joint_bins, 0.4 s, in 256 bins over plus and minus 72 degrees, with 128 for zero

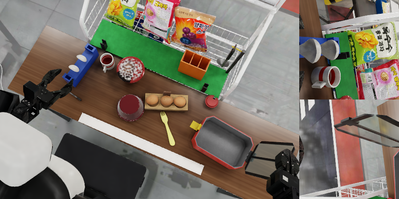R joints -56 -130 60 -109 71 -29 -8, 372 -633 414, 77 -9 -64, 15 99 3, 0. L joints 105 119 39 -129 57 -29 70, 387 172 146, 89 -13 -43, -18 -98 -7, 59. Camera 175 -279 1249, 22 9 -97, 39 -92 0

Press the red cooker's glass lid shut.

126 125 136 135 136 131 114 0 128 128 128 128 128 128 128 168
